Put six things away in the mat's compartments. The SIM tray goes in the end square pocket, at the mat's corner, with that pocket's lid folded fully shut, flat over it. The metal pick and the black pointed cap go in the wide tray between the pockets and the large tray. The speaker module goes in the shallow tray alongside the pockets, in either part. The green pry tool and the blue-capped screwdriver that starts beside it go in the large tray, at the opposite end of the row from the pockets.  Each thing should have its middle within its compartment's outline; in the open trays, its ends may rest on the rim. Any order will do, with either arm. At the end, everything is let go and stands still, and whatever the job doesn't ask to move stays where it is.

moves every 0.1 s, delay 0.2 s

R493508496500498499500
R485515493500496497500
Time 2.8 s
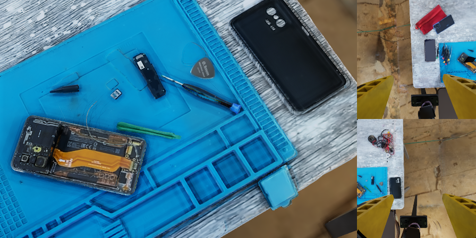C571 R575590358476587544587499549094 L383592247478589540587499549095

R477523488500491494500
R473522488502487492500
R481514493503490494500
R482514495504490493491
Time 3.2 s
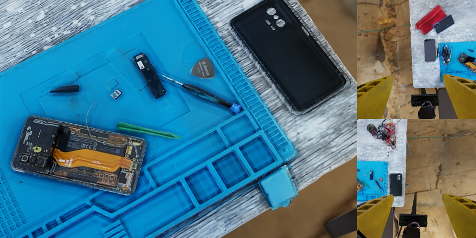C571 R568598353477590537581497559094 L383592247478589540587499549095

R479517494504488492491
R480517493503488492495
R478518492503487492493
R477521494503486492493
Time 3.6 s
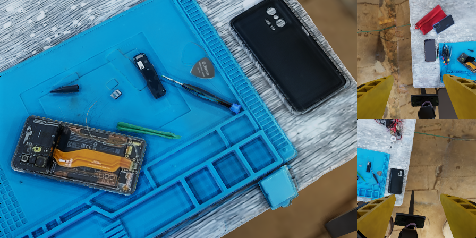C571 R561605349479592534572491569086 L383592247478589540587499549095

R477522494502486492500
R476525493501486492493
R474525493501485492494
R475523493501486493500
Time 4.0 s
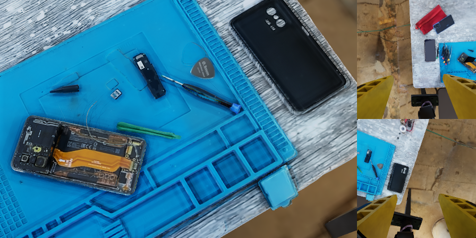C571 R555612346481593531560486579077 L383592247478589540587499549095

R474525493500485492493
R473527492501485492493
R475525492501486493500
R475526490500485493493
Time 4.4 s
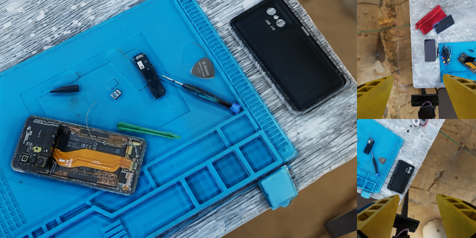C571 R546620342484595527545483588067 L383592247478589540587499549095

R474526491500484493493
R476524491500485494500
R474527489499483493493
R474528489499482493493
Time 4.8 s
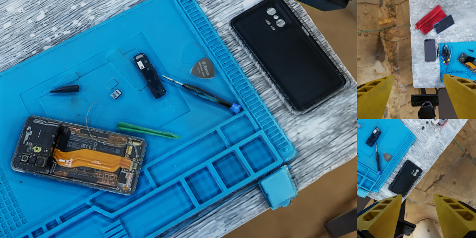C571 R538628338487596523529482594061 L383592247478589540587499549095

R476525490499484494500
R475526490499483494494
R473526488498481494494
R478520490498483495500
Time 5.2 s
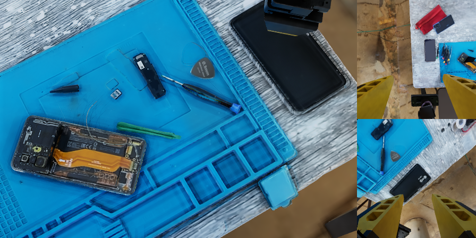C571 R530637335490598519512483598052 L383592247478589540587499549095

R475520489497481495500
R471519489497479496500
R467521488496476496500
R470523486495476496500
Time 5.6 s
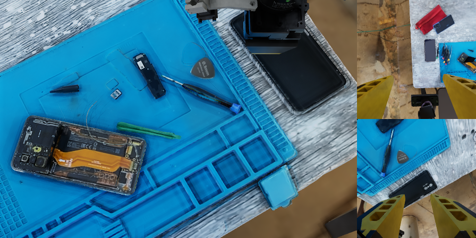C571 R524645332494599515494485599049 L383592247478589540587499549095

R480515489495481497500
R483511490495482497500
R484508491495482498500
R485510490495482497500
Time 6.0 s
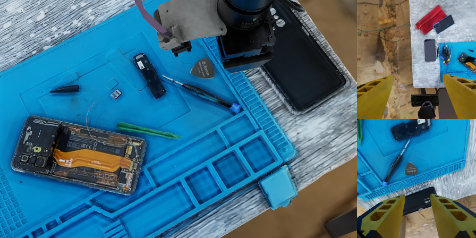C571 R517652329496599510474489596049 L383592247478589540587499549095

R490508490496486497500
R492507491495487497500
R493506491495487497500
R493506492495486497500
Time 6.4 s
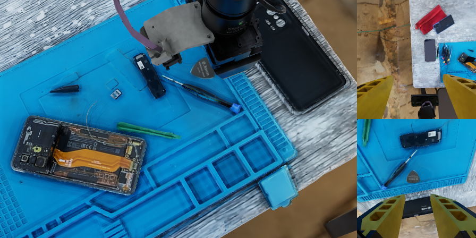C571 R513655328496600508461492592049 L383592247478589540587499549095

R495507491495486496500
R496507490494486495500
R496507489494486495500
R499505490495489496500
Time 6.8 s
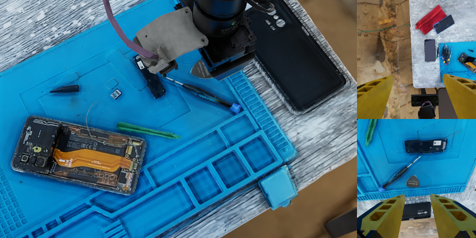C571 R510657328496600505451494587049 L383592247478589540587499549095

R502504491495492496500
R503502492496495496500
R503502492496497496500
R502501493497498497500
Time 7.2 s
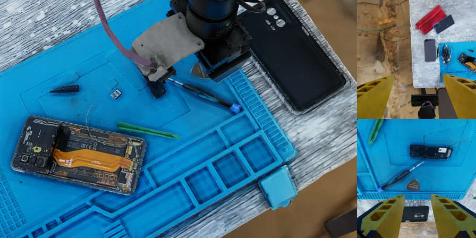C571 R509658327497600503444496583049 L383592247478589540587499549095

R502501493497498497500
R502501493497498497500
R502501495498499498500
R502501497
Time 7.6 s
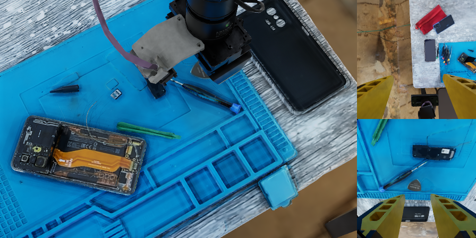C571 R509658326499600501443498582049 L383592247478589540587499549095

hold
hold
hold
hold
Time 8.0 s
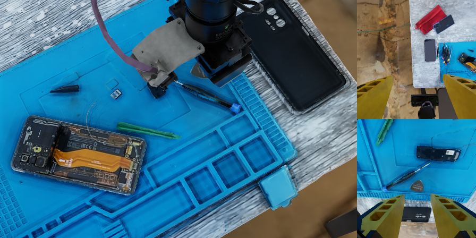C571 R510658326500600500442500582049 L383592247478589540587499549095

R501507499
R503514497500498500500
R503520497
R502522498
R498520500
R497518501
R497513501
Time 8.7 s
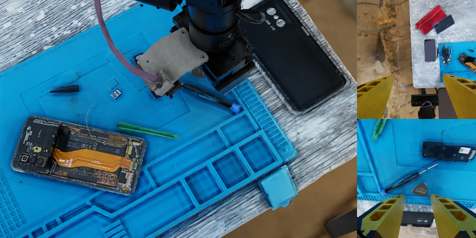C571 R511663325501600500441501581049 L383592247478589540587499549095

R498509500
R499508500
R499508500
R499508500500500501495
R499508500500500501495
R500508499500500501492
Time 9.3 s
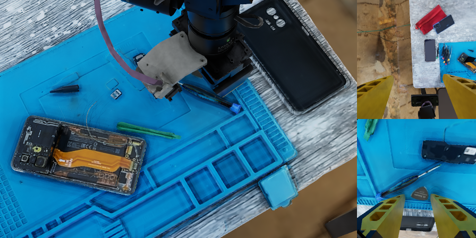C571 R511664325501600500441500581047 L383592247478589540587499549095

R501508499500500500492
R502508498499500500492
R503508498499500499492
R503503498499500499492
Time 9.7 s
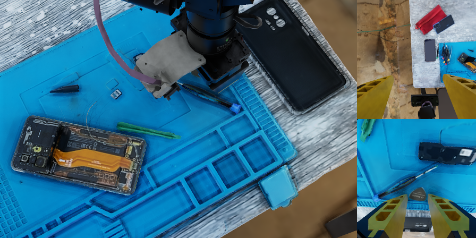C571 R510664325499600501441499581036 L383592247478589540587499549095

R503498498499500499492
R503488498499500499492
R502478498500500499495
R502473499500500499506
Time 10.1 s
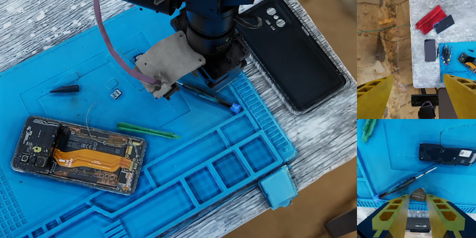C571 R510664325499600501441499581032 L383592247478589540587499549095

R501470500
R500475501
R501479500
R500481501
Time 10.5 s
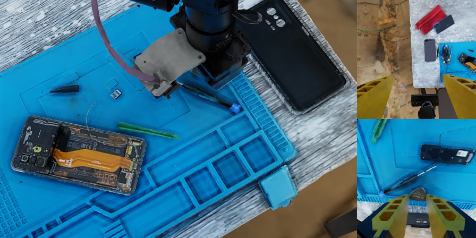C571 R511661325502600500441501581032 L383592247478589540587499549095

R498481501
R497481502501500503500
R497481502501500503500
R497483502501500503500
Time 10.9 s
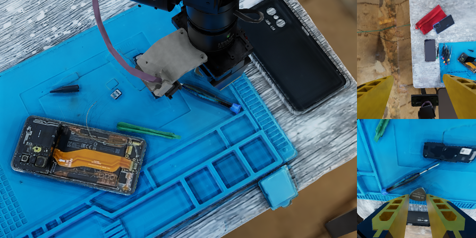C571 R511661324503600499441503581032 L383592247478589540587499549095

R499487501
R500494501
hold
hold
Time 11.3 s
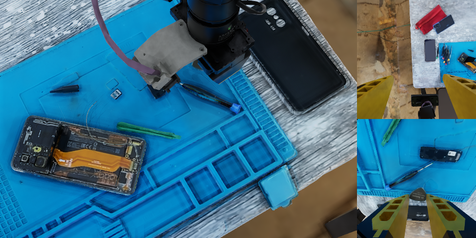C571 R510656325500600500441500581032 L383592247478589540587499549095

R500502501
R500502501
R500502501
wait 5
R499497498500504500500
R498493496500508500500
R497490491500515500500
R497488486500521500500
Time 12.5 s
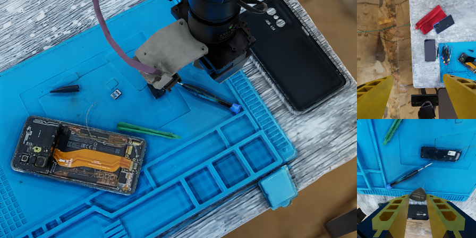C571 R510656325500600500442500581032 L383592247478589540587499549095

R497488479500525499500
R496487475500528499500
R495487472500530500500
R494488470500531500500
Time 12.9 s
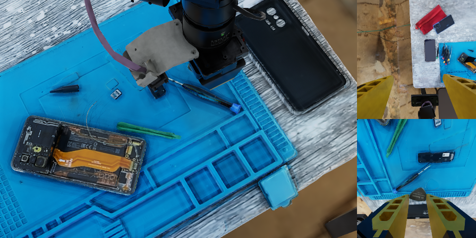C571 R508653320500600500459500591032 L383592247478589540587499549095

R494490467500531500500
R492490466501532501500
R492492464501532501500
R492494463500532500500
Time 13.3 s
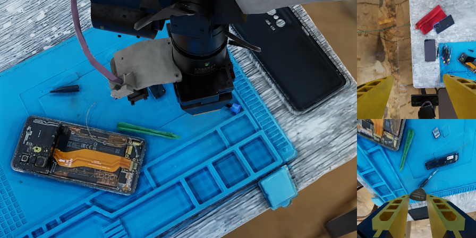C571 R506651310501600501483500599032 L383592247478589540587499549095

R491496464500532500500
R491499464500533500500
R492505465501533499500
R493510465501533497500
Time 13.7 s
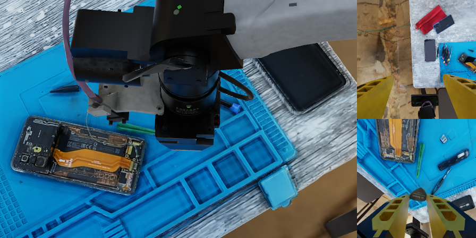C571 R502648297498600501510500599032 L383592247478589540587499549095

R493514468501533497500
R493514470501533498500
R494515474501533498500
R492515476501532499500
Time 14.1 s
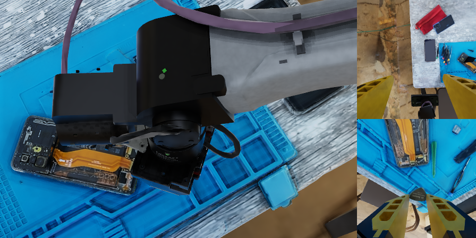C571 R500650285500600501537500593032 L383592247478589540587499549095

R492517479501532499500
R493518482501532499500
R494521488502527500500
R494522492502521500500
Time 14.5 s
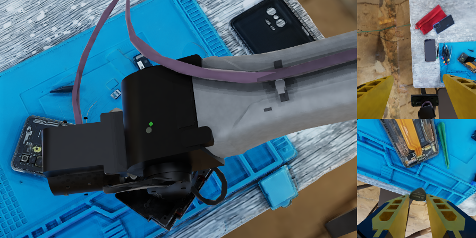C571 R499653278502600500562499579032 L383592247478589540587499549095

R495522495502516501500
R497520498502511500500
R500520500502507499500
R502521500502505498500
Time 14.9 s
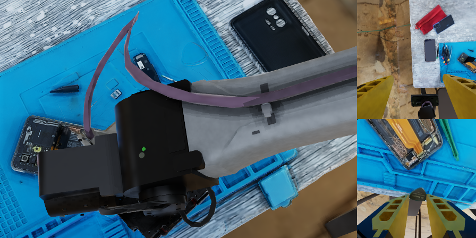C571 R497656275500600499574501567032 L383592247478589540587499549095

R503523501503503498500
R504524501503502497500
R503523501503502498500
R503521501503501498500
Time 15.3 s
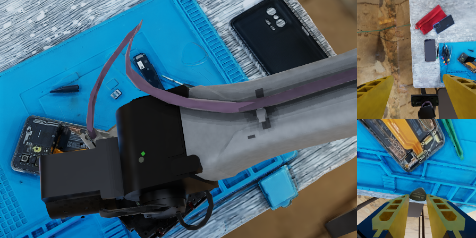C571 R497658275500600499576501565032 L383592247478589540587499549095

R503517501503501498500
R503515501503501498500
R504514501503501498500
R504513501503501498500
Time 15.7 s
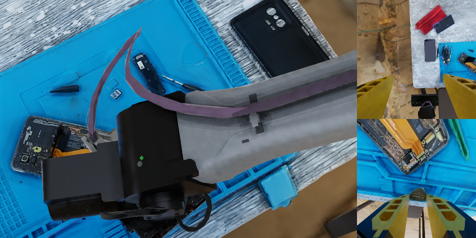C571 R497660275499600499576501565032 L383592247478589540587499549095

R505513501503501498514
R504511502503501498509
R502507503502501499505
R500503503
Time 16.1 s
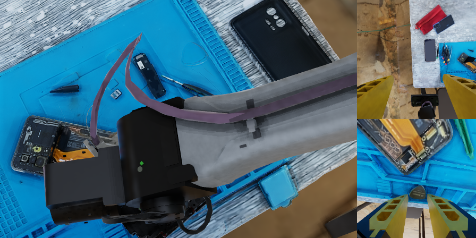C571 R497663275501600500576499565043 L383592247478589540587499549095

R501501502
hold
hold
hold
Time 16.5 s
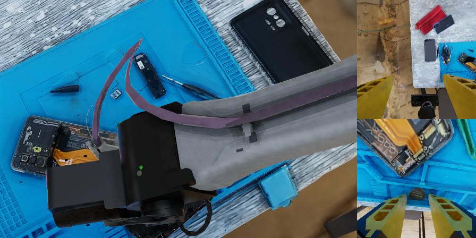C571 R497664275501600501576499564042 L383592247478589540587499549095

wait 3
R500490500
R500480500
R498468515500503500500
R495457528499505502500
R492459540498506503500
